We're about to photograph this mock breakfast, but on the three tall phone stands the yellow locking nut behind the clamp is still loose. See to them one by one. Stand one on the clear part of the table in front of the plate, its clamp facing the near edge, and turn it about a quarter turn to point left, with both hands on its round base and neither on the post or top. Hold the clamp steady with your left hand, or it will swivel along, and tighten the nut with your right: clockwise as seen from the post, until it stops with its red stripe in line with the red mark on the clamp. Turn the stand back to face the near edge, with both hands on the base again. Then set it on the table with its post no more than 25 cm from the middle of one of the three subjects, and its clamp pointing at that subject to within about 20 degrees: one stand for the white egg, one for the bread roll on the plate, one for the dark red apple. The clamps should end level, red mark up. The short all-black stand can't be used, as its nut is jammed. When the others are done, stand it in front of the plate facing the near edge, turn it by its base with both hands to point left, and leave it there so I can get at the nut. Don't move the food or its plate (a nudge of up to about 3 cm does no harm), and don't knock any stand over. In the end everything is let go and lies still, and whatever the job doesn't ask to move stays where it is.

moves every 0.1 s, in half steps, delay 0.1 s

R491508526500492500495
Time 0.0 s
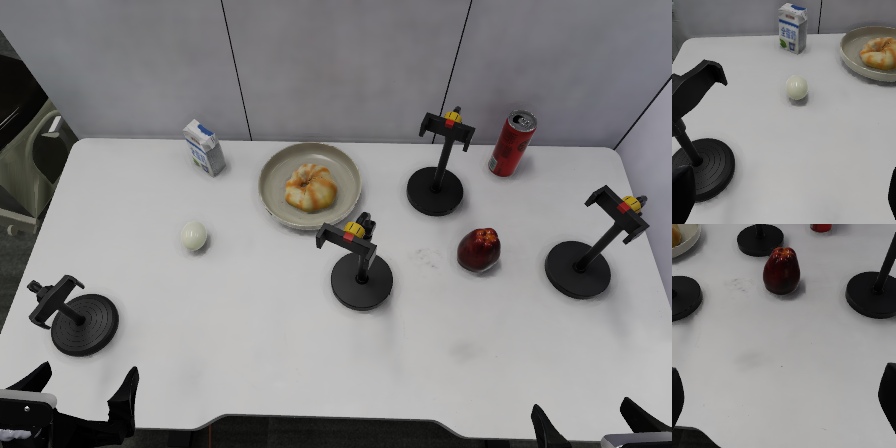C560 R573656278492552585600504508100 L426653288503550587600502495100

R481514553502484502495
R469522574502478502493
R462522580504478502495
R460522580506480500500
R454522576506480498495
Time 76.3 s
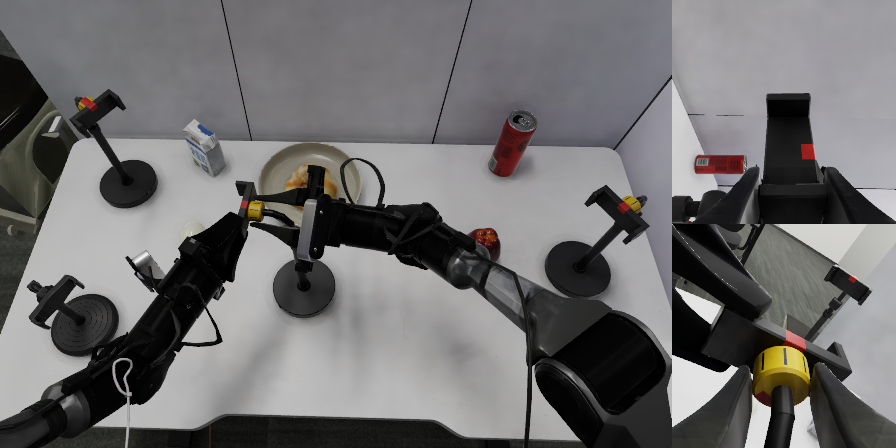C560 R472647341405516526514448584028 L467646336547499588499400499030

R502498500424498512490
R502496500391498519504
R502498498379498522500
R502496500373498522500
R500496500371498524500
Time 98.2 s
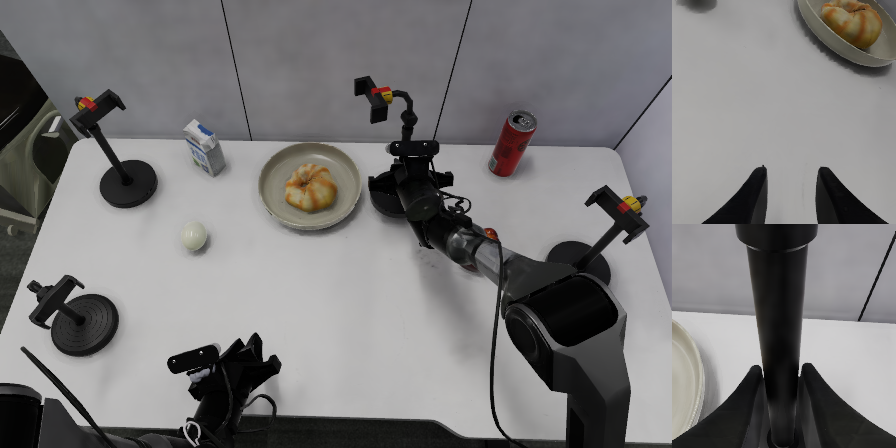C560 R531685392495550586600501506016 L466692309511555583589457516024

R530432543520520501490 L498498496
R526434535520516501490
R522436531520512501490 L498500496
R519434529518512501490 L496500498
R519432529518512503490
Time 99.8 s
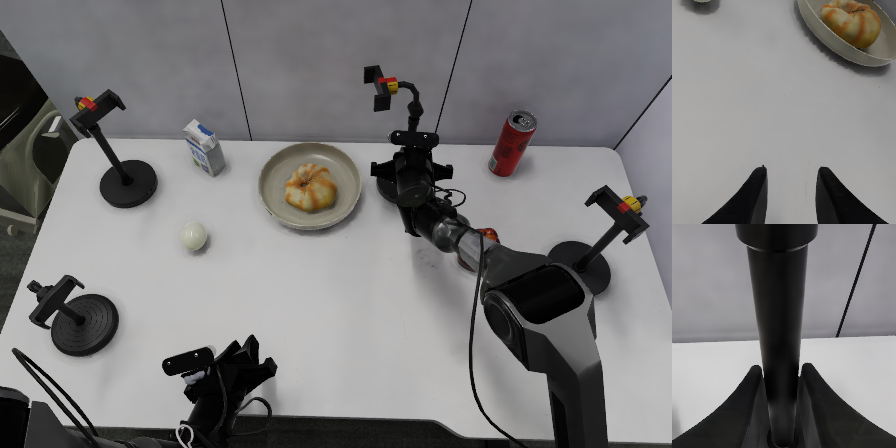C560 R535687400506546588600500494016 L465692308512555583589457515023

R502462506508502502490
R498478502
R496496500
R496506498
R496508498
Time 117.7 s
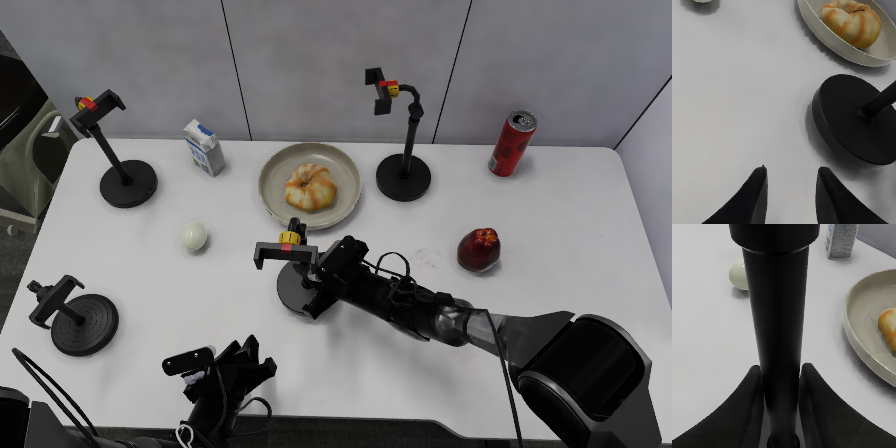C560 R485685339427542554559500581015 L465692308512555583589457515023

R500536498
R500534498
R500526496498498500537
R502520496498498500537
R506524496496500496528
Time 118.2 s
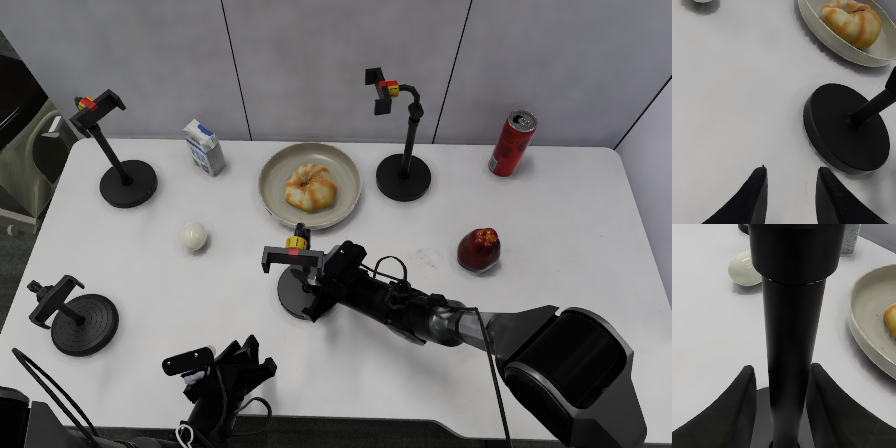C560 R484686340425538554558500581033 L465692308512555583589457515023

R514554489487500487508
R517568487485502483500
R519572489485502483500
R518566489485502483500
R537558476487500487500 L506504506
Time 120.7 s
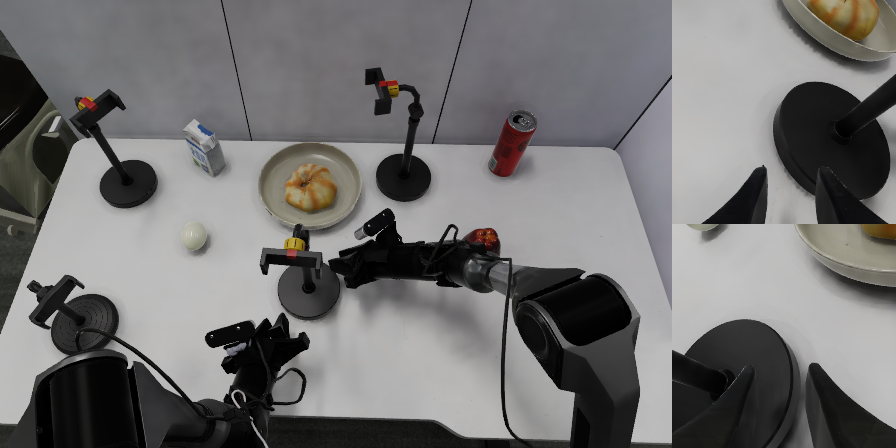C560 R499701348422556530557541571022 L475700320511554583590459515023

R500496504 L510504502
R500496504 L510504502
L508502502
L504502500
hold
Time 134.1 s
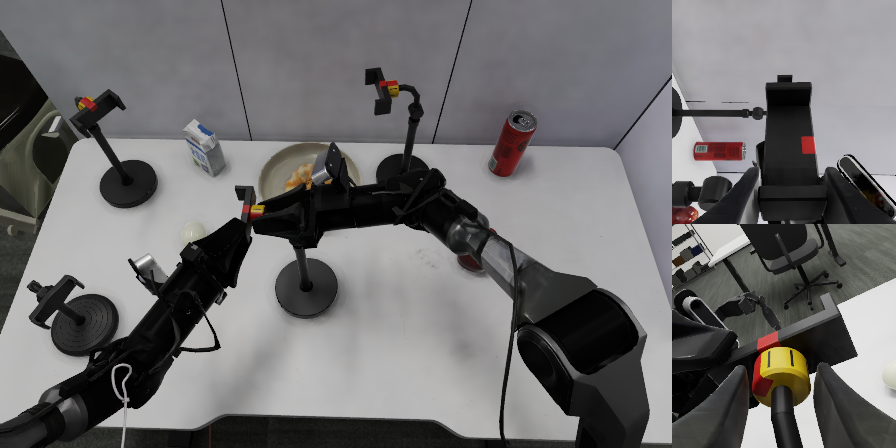C560 R473647338401517498507548587035 L469646334551498586499400498030

R500504506574500496500
R498506506612502493500
R498504508626504492500
R496502504628504492500
R496502504628504490500
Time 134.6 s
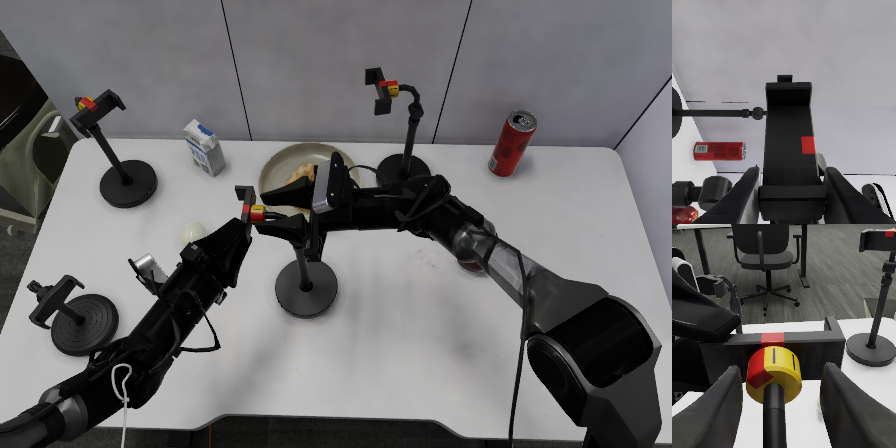C560 R474646339402518508507493600038 L469646334551498586499400498030

R496502502590502494483
R496504502552502496483
R498504504476502501491
R498502504420502506493
R498502502382500508494
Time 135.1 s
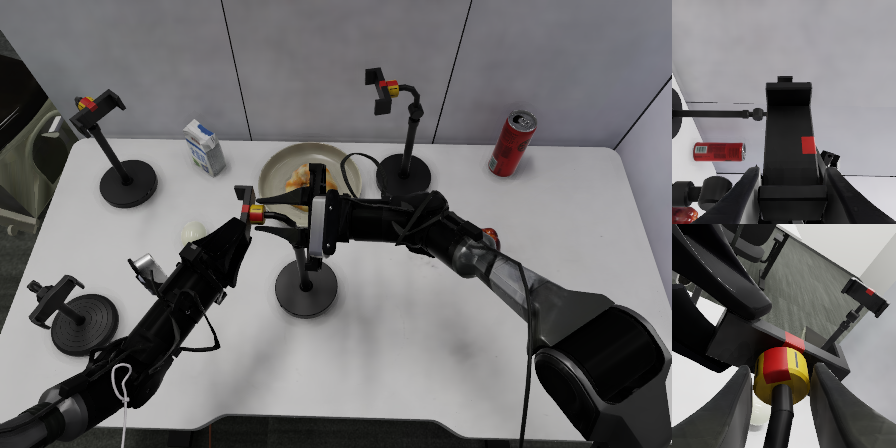C560 R473646339403517515505454589028 L469646334551498586498400499030

R498502502366500510494
R496502500362498511490
R498502500362498511504
R498502502402498507500
R498502502438500505490
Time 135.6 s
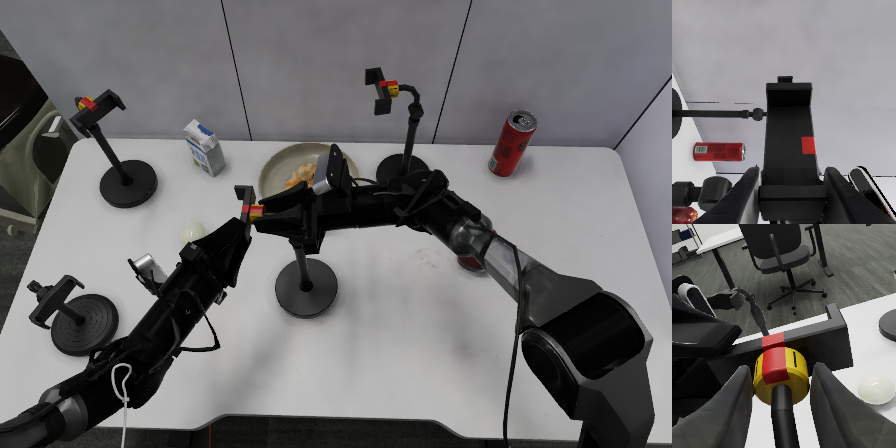C560 R473646339402518500506535594028 L469646334551498586498400499030

R498504502462500504514
R498504502472502503511
R498504502482500503506
R498504504492500500500
R498506504494500500500
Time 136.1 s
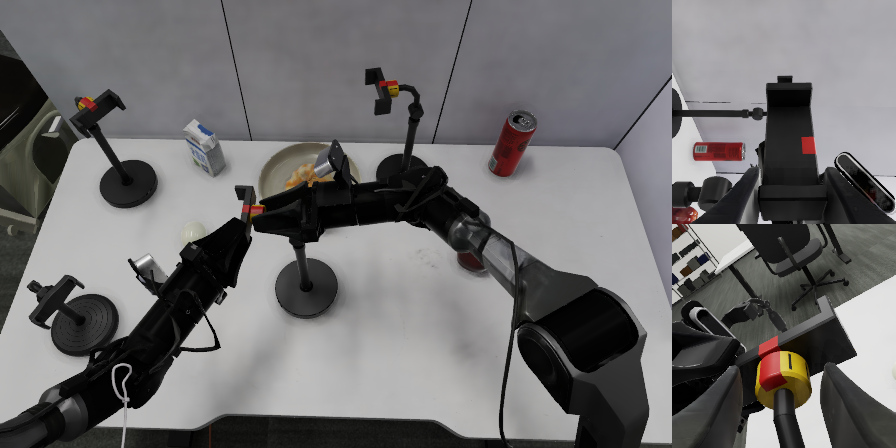C560 R473646338401516497506553585038 L469646334551498586498400499030

R498504504
R500504502
hold
hold
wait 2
R514498501500500500507 L500500500500500500531
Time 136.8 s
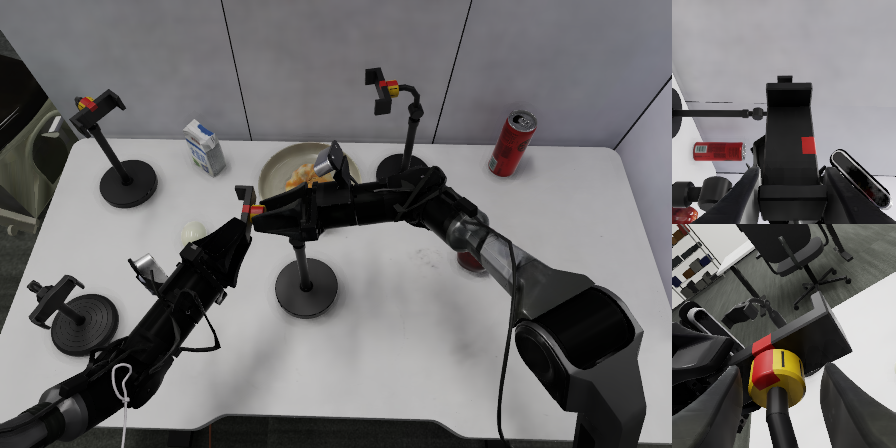C560 R473647339401516497506555583038 L469646334551498586498400499030

R530496501500500500507 L500500500500500500531
R540494500518500499500 L489500482500500502520
R544492496534500498500 L478502465
R542490492548500498500 L480516451503504512500
R540492490552502496500 L484528449503506522500
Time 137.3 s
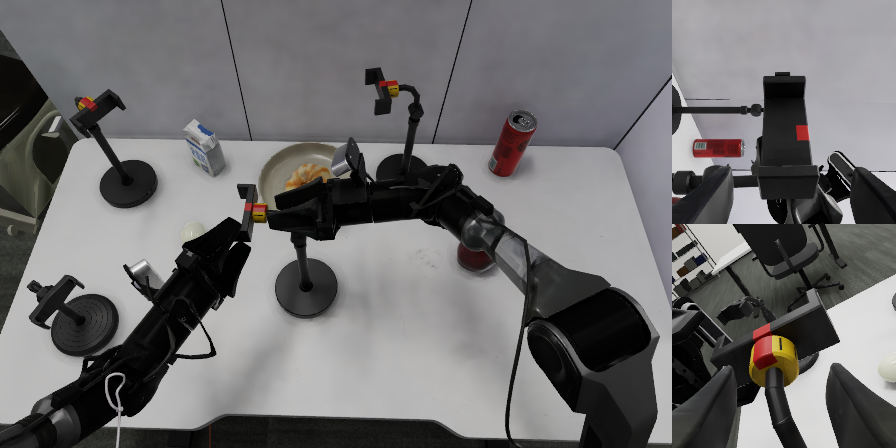C560 R479646340401515499507547588044 L468646330552497585499400498060

R540496490554504495500 L498538462505510530500
R542500492554506493500 L507542478510512536500
R542514494548518496500 L514542493512514537500
R544524496544528496500 L518542501512514537500
R538542494528538499500 L520542507512516535500
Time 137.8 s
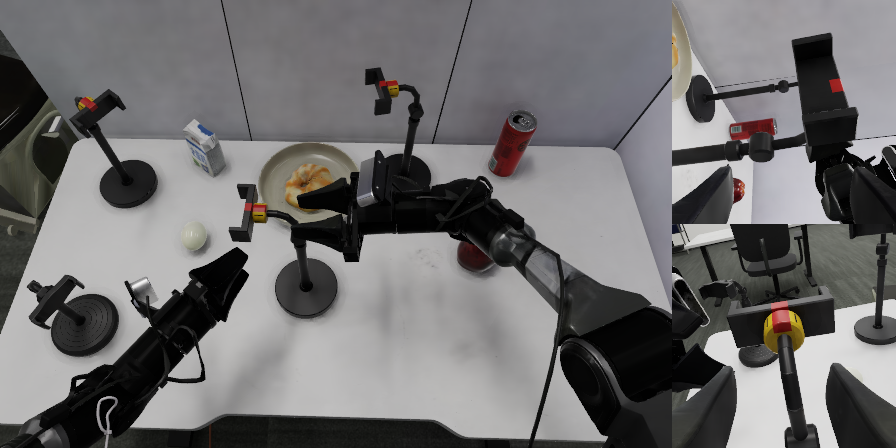C560 R487646337402516509511515598044 L469653324559505580519402493060

R532552494516546501500 L519540511512516533500
R524560493502550502500 L519538517514518533500
R518562489494548502500 L519534521514518531500
R513560487486546501500 L517536525516520531495
R511558485482546501500 L515536527514520531495
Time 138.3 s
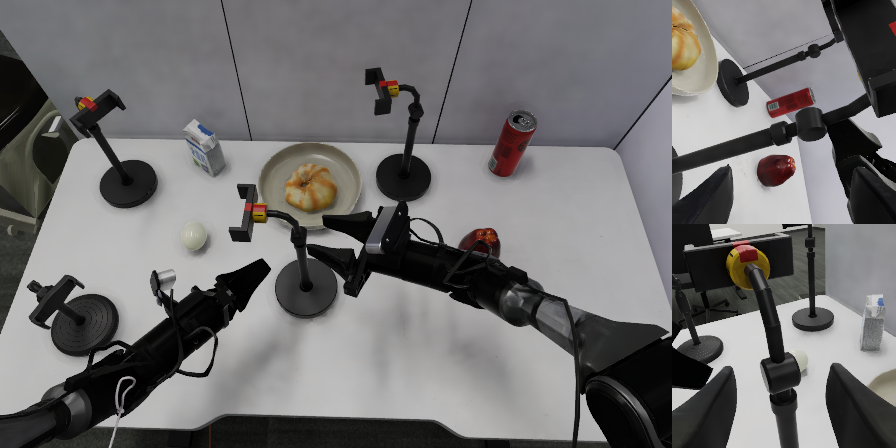C560 R493657336409514540541510590044 L474663326567516572539410483059

R511558483480544501494 L511538529513522529491
R511558483478544503494 L512538531513524529494
R511558483476542503493 L508540532513524529492
R509560482476542501500 L506540532513524527494
R507566480474542499494 L502542534513524527491
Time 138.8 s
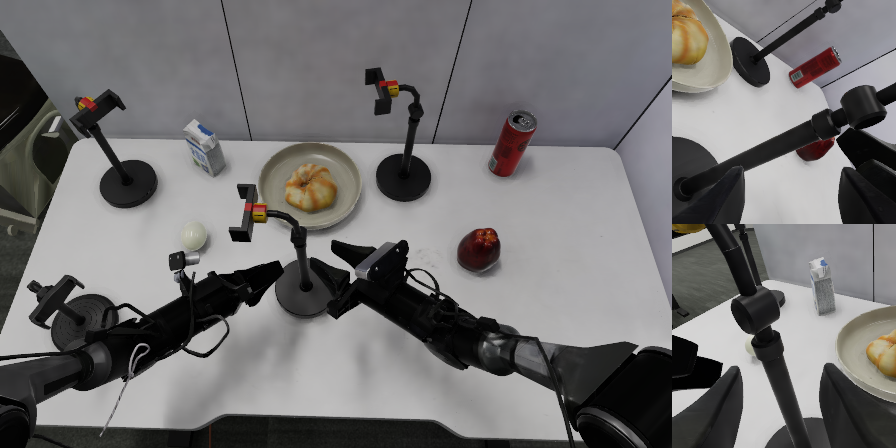C560 R495668334426518564567525570037 L476672331574526561553421470046

R507572478472540499500 L502542536513526525493
R509572478472540499494 L500544536513528525491
R507570476472540499500 L498544536513528525494
R505566474474540499494 L494544534513528525492
R501560474476542499500 L492546534513528525494
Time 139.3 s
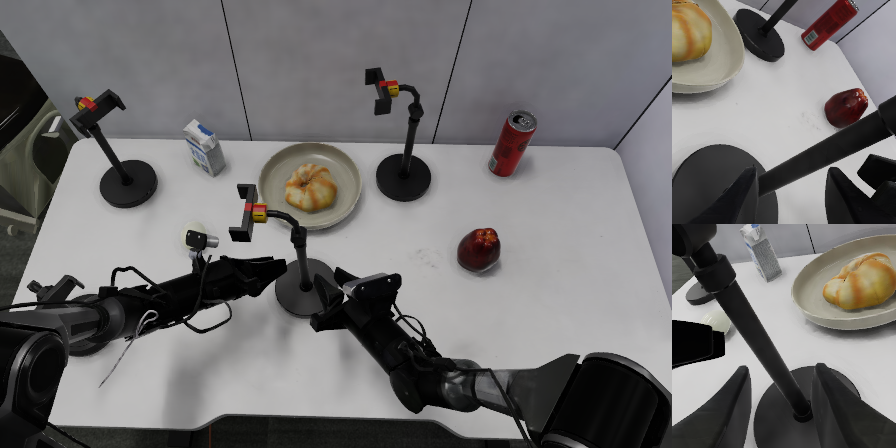C560 R496681331448532579584537540028 L477682338580536548558434453032

R499554476478542501495 L490548535511526525493
R499550476478542501500 L490550537511526525495
R499546476480538501500 L486550537511524525500
R499542476482534501500 L486546533509522524500
R499534480486526501500 L485538527509516520500
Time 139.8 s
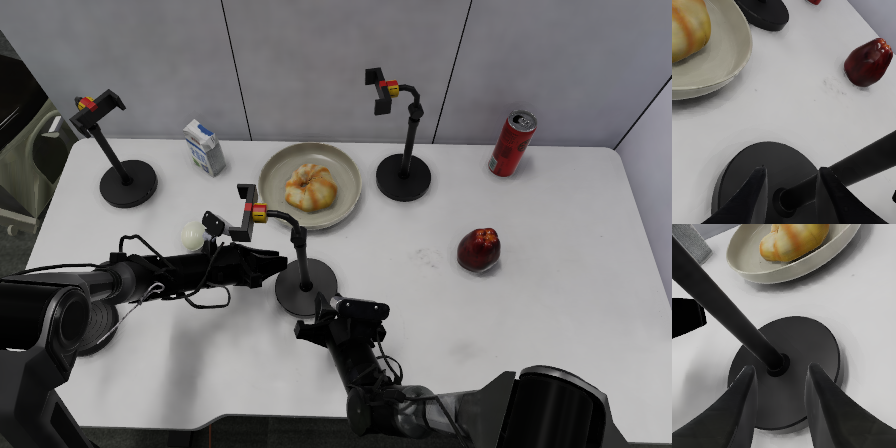C560 R496692326473545585590543506022 L477692344582546534556446437024

R497528482490520498500 L485530523507512516500
R497522482492516498500 L485524521505508514500
R495518484494512498500 L485520521505506512500
R495516484494508498500 L485520519504504510500
R495514484494508498500 L485518519504504510500
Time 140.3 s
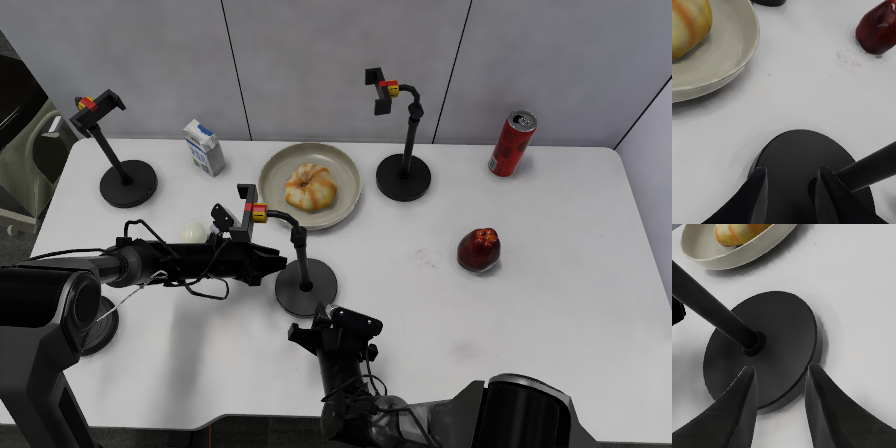C560 R496698323486552584589544488022 L476697347581552527553454429024

R495514484494506498500 L485518519504502510500
R495512486496506496500 L487516519502502508500
R496508490 L487512515502500506500
R496504492 L489506513
R496500494 L488502511
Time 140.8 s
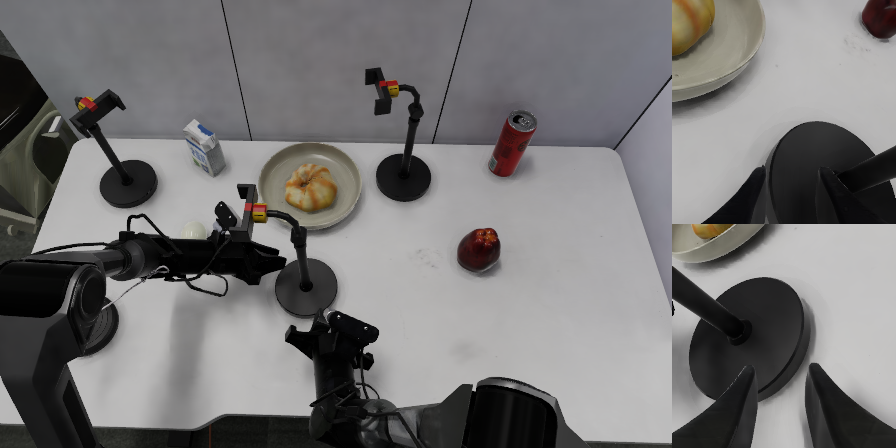C560 R496700322491556583588544480022 L476700348580554524551457426024

R496498494 L490502510
R496498496 L490502510
R496498496 L490502510
R496500496 L490502508
L494502506
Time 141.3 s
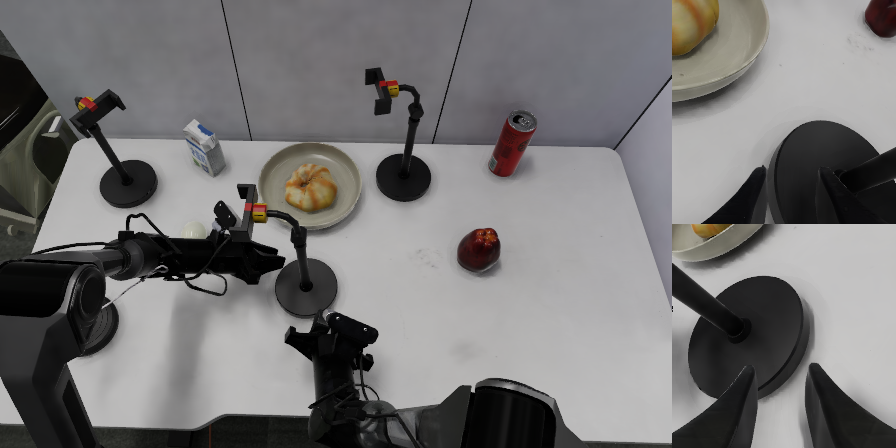C560 R496700321492555583588543480022 L475700349580555525552458426024

L498500504
hold
hold
hold
hold
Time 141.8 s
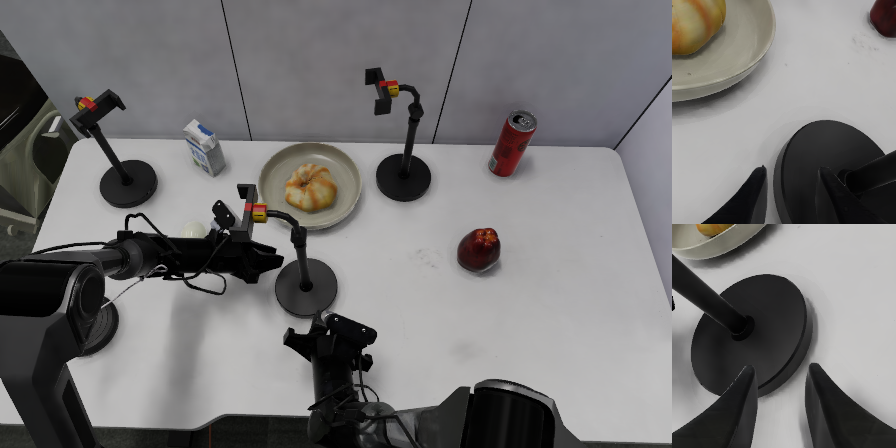C560 R496700321491555583588543481022 L474700349579555526553458426024

R497520522 L518520509
R492540542 L535542516
R492534538 L531536513
R489530529498502506500 L524530499
R485528521496502506500 L518524491
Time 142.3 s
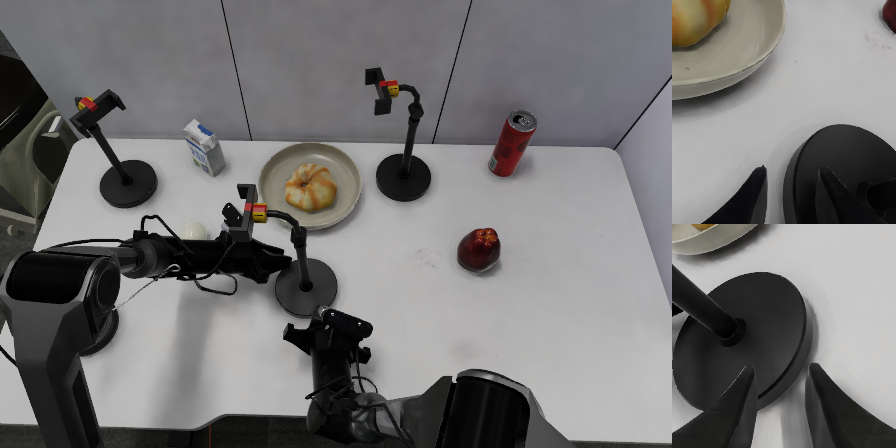C560 R495705325492554584590540483022 L478706351579555526554457427024

R483524521496502506500 L519524483
R485518521496502506500 L523526475
R489510527496498506500 L519520469500498500500
R493506530496494504500 L515512469498494500500
R498508532496486504500 L508512466498488502500
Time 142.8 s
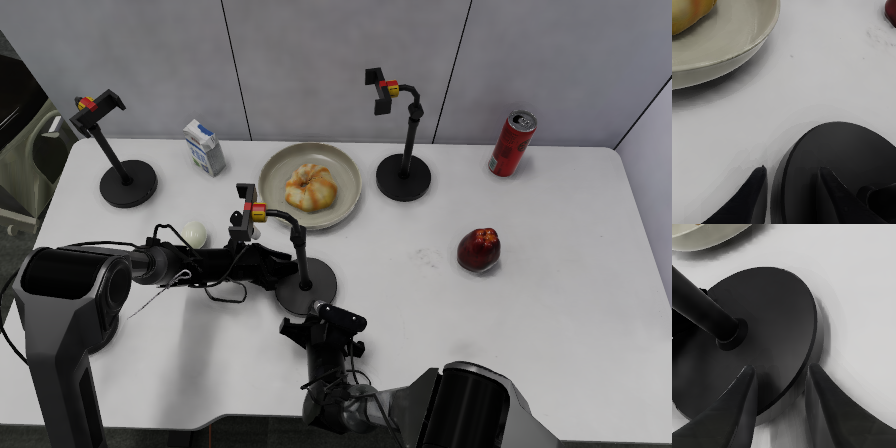C560 R493708329491554584590541484022 L481708350579554529555458428024

R500508534496480504500 L506510458498486502500
R503508530496474502500 L508510452498484502500
R507508528494470502500 L509510445496482500500
R505508524494464502500 L515510437496480500500
R503508522494462502500 L519510433496478498500
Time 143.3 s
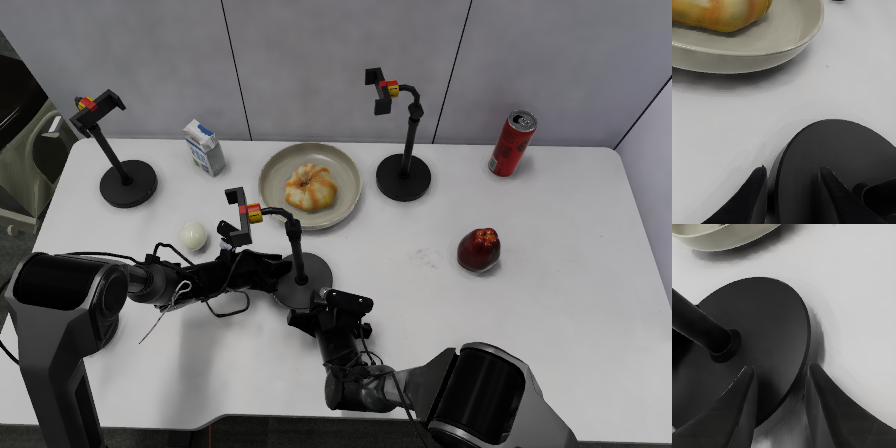C560 R494708334477553582591541499022 L476708351570554547570459442024

R499508518494460500500 L523510429496478498500
R497508516494458500500 L529510427496478498500
R493508514494456500500 L532510424496480500500
R489508513494456498500 L536510424496480500500
R482506509494456498500 L541508426498482500500
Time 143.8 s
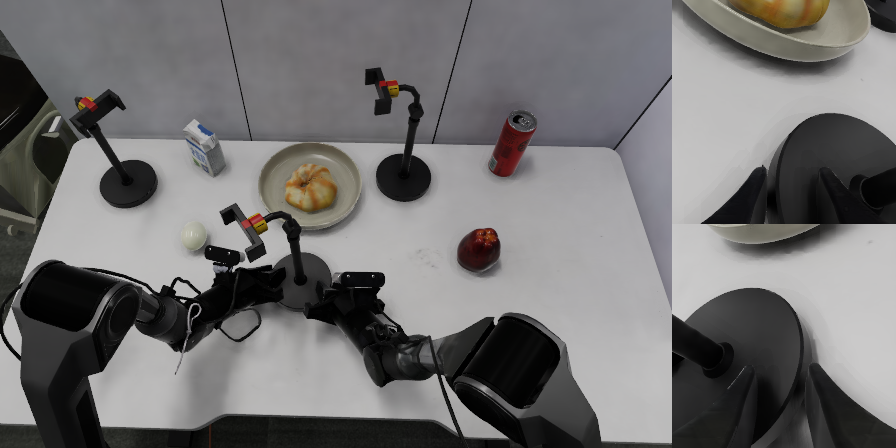C560 R496708340456553573588542523022 L473709346553554566584457467024

R478506505494454496500 L543508428498482502500
R472508503496452496500 L545508432496482502500
R466506500496452496500 L545510434496482502500
R460506498498450496500 L547510438496482502500
R456506494498450496500 L547510444496482504500
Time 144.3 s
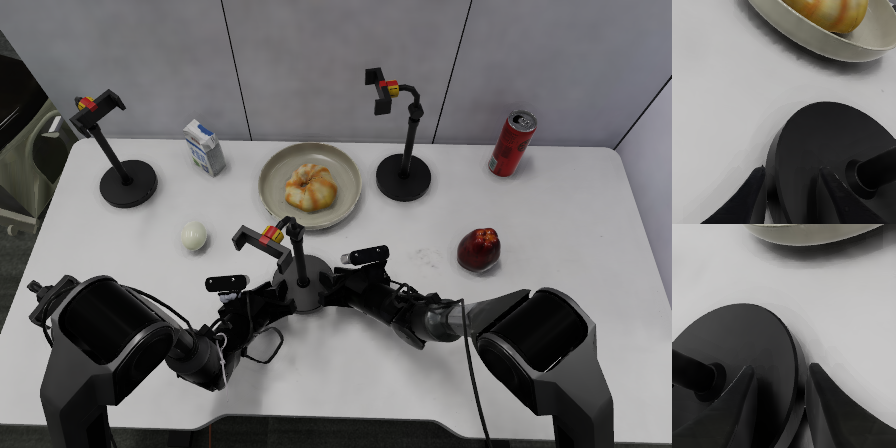C560 R496708345439554557579542544022 L474709339532553578590456494024

R453506488500450498500 L548510450496482504500
R453506484500450498500 L550510458496480502500
R453506482498452498500 L550510464496482502500
R453506478498454500500 L551510470496482502500
R471506485496464502500 L539506472496492502500
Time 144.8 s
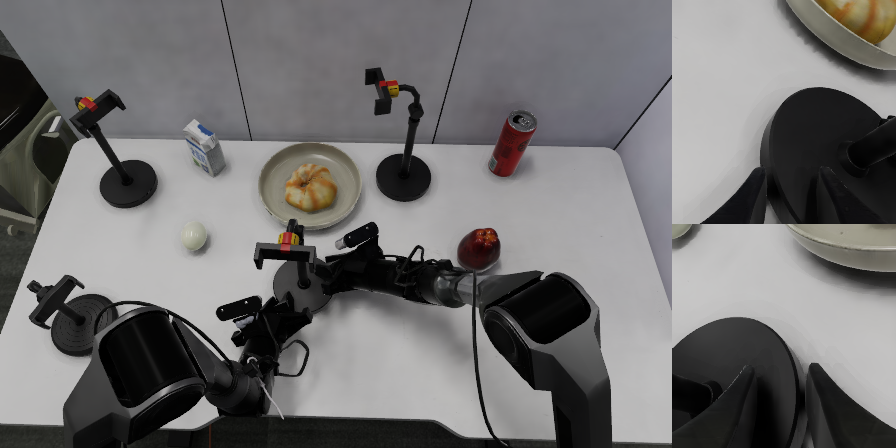C560 R492708350427556539565540565022 L476709333511553584589457516024

R492504492496474502500 L527502475
R514488497494486502500 L510484467496510502500
R532470506496494502500 L496468462496512502500
R544456506 L490454450498510502500
R550442504 L482450449500506502500
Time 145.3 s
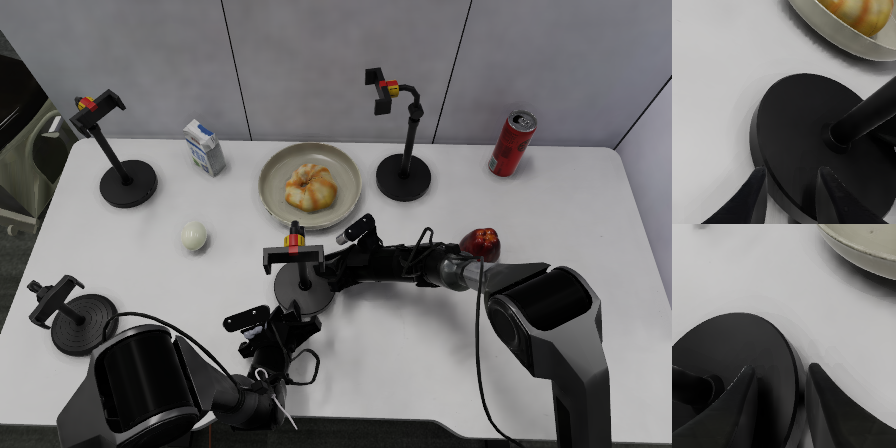C560 R493707349421556526554541574022 L479706328510555583588457518024

R538454506 L488466463
R522472507 L491484480
R510484506 L494494490
R508488506 L496496494
R506488506498506502500 L498496494
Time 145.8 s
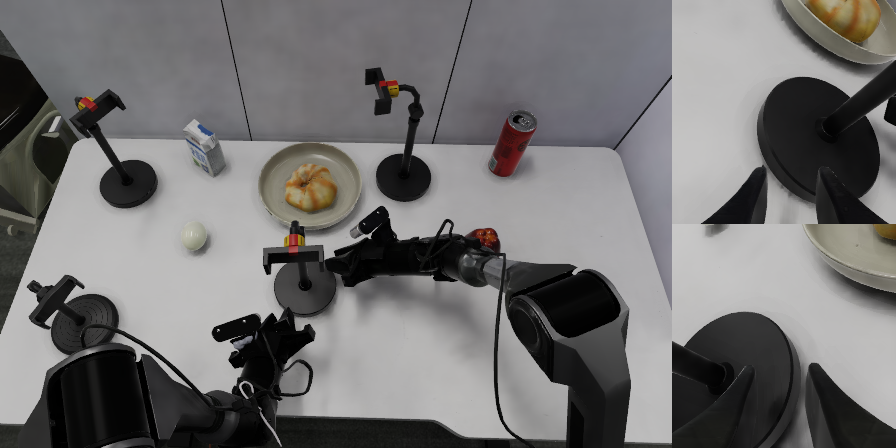C560 R498702349421556526553541574022 L477701323510555583588457518024

R506490508 L498498494
R504494506 L498498496
R504496504
hold
hold
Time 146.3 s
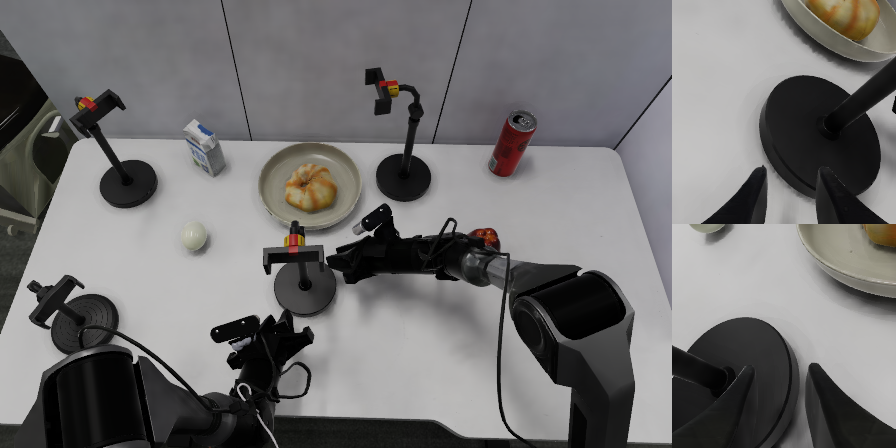C560 R498700349421555527554542573022 L477700322511555583589458517024

hold
hold
R501480488514492499514 L500494494
R505460472526486499514 L499490488
R504444462538478498522 L497488480
R500436456544476500516 L493486476
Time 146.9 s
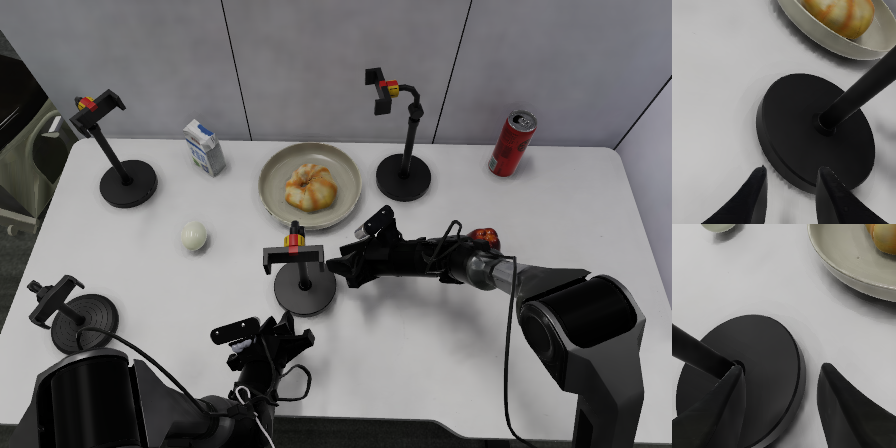C560 R499697347421554528552536578039 L477699321512555583589458516024

R492438454546474502522 L493484474
R486442455546474502516 L491480472
R464458464544474502507 L491478470
R441472471542474502500 L489478471502500500500
R425496488530482503500 L489480473
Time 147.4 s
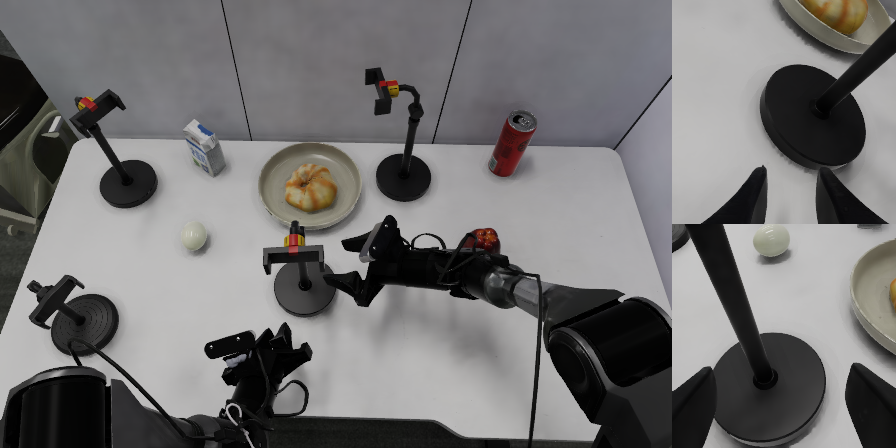C560 R498686340416545530539510592065 L476696314512555582589457515024

R420516502518488501500 L489480475
R430526511508494502487 L489482477
R443530513504496500487 L489482479
R464522510502498500460 L489488488
R480512507502498498460 L492494496
